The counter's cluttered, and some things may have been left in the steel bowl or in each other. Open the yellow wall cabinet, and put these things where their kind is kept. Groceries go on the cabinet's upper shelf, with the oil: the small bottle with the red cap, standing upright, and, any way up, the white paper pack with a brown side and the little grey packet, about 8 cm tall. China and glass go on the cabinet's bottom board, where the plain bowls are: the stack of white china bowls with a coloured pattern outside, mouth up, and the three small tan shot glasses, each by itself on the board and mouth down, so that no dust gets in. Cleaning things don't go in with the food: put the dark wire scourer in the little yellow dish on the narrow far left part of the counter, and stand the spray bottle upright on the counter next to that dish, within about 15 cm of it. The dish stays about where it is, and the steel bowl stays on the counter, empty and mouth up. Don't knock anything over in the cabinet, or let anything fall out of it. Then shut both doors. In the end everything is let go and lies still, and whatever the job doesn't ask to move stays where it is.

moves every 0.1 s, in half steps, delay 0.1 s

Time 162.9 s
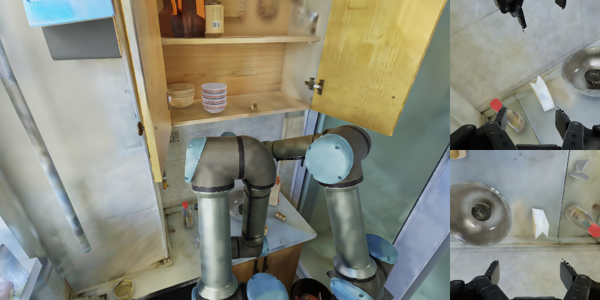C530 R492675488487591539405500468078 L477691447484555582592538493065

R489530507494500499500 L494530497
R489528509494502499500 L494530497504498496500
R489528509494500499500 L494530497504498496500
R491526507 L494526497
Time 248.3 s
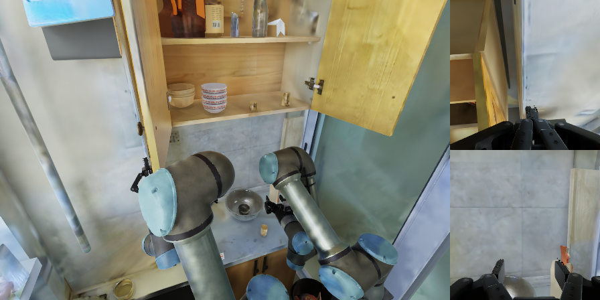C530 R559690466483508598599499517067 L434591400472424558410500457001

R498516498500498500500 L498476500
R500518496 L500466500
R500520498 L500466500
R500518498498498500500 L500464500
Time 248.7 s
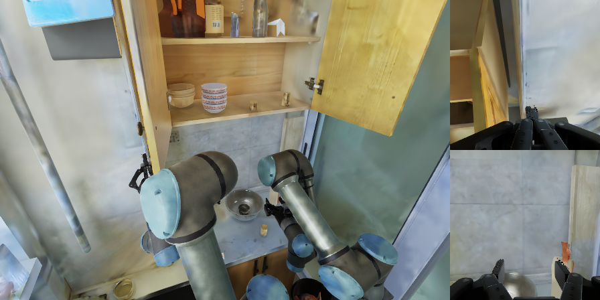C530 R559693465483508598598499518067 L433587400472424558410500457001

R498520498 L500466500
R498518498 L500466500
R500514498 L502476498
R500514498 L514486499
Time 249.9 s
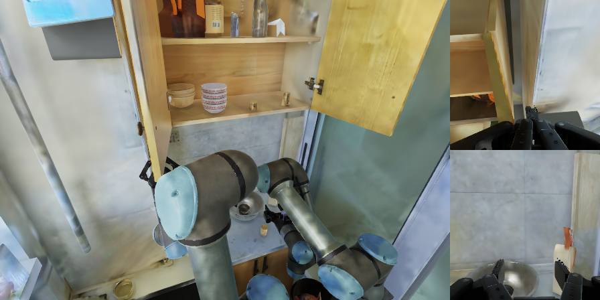C530 R559703464481510598598500519067 L443580400472424558410500457001

R498518496500498498500 L535498505
R500518496 L533500505
R500518498 L532498503
R500518498 L532498503
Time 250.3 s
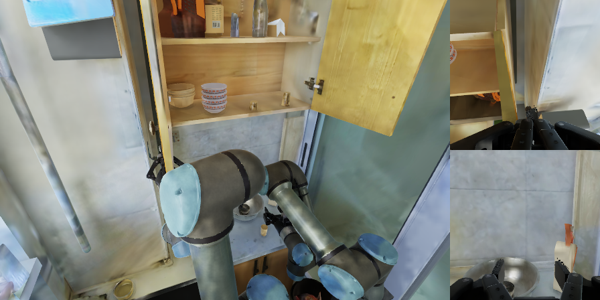C530 R559706464480510597598499520067 L448580401472424558410500457000

R498518498 L534498503
R498514498 L526500503
R498514498498498500500 L527500507
R500516498 L527498509
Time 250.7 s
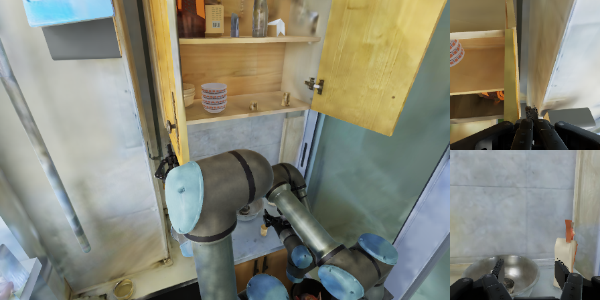C530 R558709463480510597598499520067 L454580402472424558410500457000

R500520496 L531498511
R500518496 L529498511
R500518496 L529500511
R500518498 L531500513
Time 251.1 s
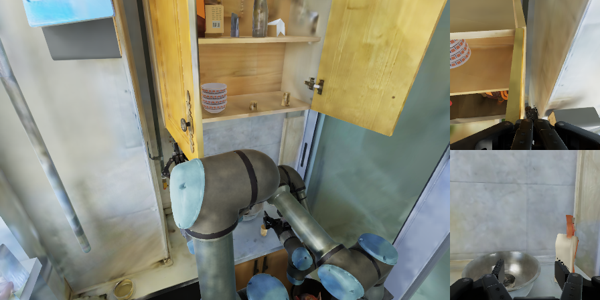C530 R559712463479511597598499521067 L459580404472424558410500457000

R498520498 L531500511
R498514498 L523498510
R498514496500498500500 L521498510
R500514496 L521498514
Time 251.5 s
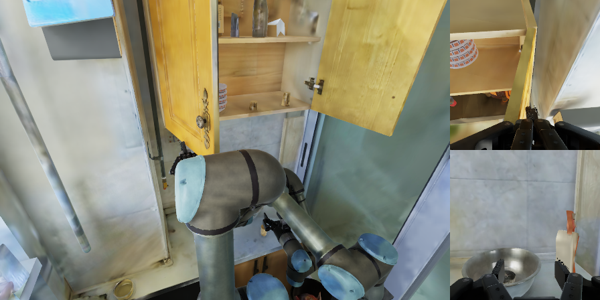C530 R558715462479511597598499521067 L464580406472423558410500457000

R500518498 L528500519
R500518498 L526500520
R500520498498498500500 L526500520
R500520498 L526498518
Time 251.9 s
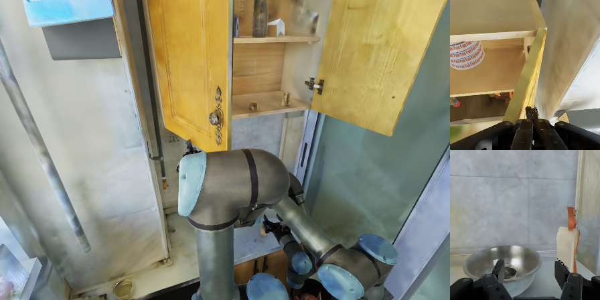C530 R558718462478511597598499522067 L468580410472423558410500457000

R500518498 L526498518
R498514498 L519500514
R498514498 L518500516
R498516496 L518500520
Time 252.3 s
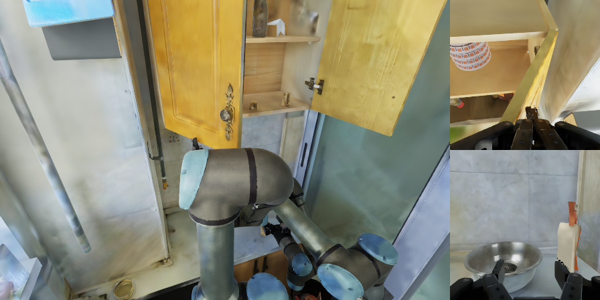C530 R558721462478512597597500522067 L473580413472423558410500457000

R500518496 L521498526
R500518496 L521498526
R500518498 L521500526
R500518496500498500500 L521500526
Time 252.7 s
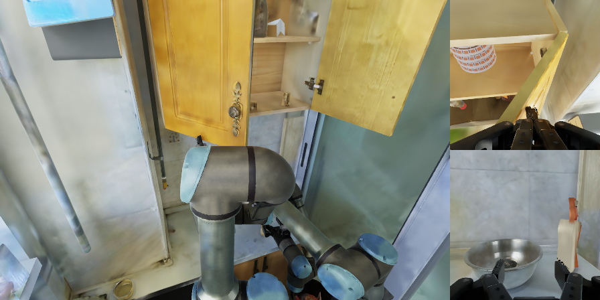C530 R558724461478512597597500522067 L476580417472423558410500457000

R500518496 L521500526
R500514498 L516498521
R498514500 L514498523
R498516498498498498500 L511498525
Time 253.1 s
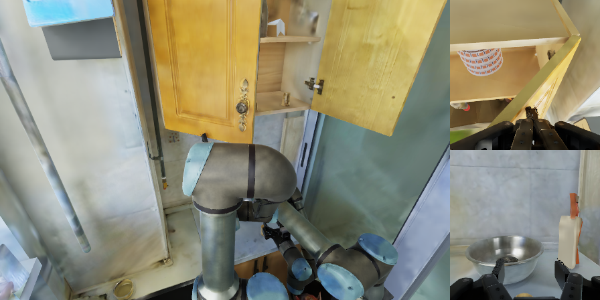C530 R558727461477512597597500523067 L480580421472423558410500457000

R498520498 L513498531
R500520498 L513498531
R500518500 L515498531
R500518498 L513500533
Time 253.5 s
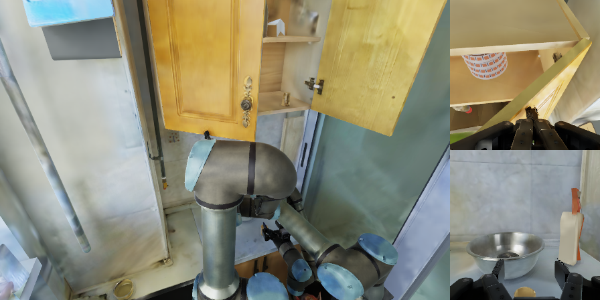C530 R558731460476513596597500524067 L482580426472423558410500457000

R498518498 L513500533
R500516498 L511498527
R498516498 L509498525
R500518498 L507498527
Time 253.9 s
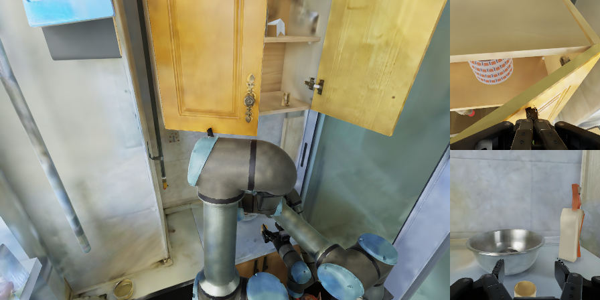C530 R558734460476513596597499524067 L484579432472423558410500457000

R498520498500498500500 L505498534
R500520498 L505498534
R500518500 L505498534
R500518500 L505498534
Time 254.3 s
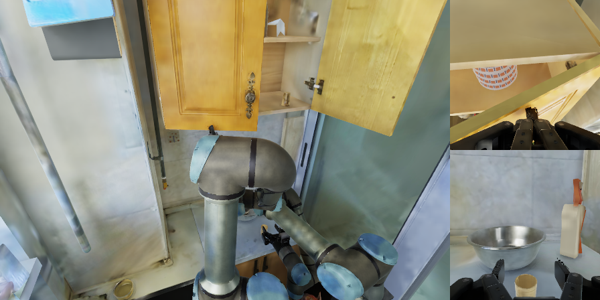C530 R558737460475513596597500525067 L485579437472423558410500457000

R500518498498498500500 L505498532
R498514498 L504500524
R498514500 L502500520
R498514502 L500500522
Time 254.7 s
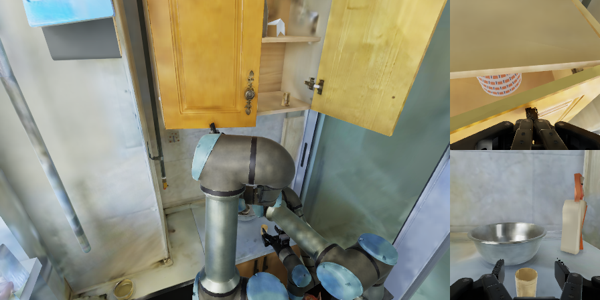C530 R558740460475514596597500526067 L486579442472423558410500457000

R498516502 L498498524
R498514502 L498498520
R498514504 L500498518
R498512502 L500500518
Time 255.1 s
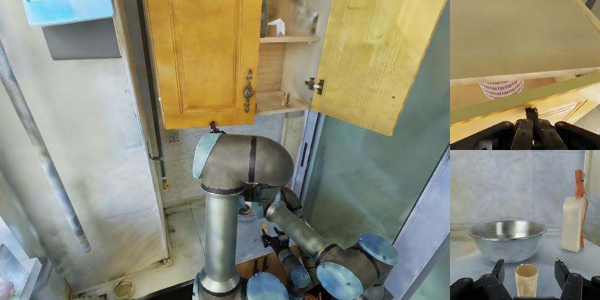C530 R557742460475514596597500526067 L486579446472423558410500457000

R498512502 L500500516
R500510502 L499500514
R500508502 L499500512
R498508502 L499500512
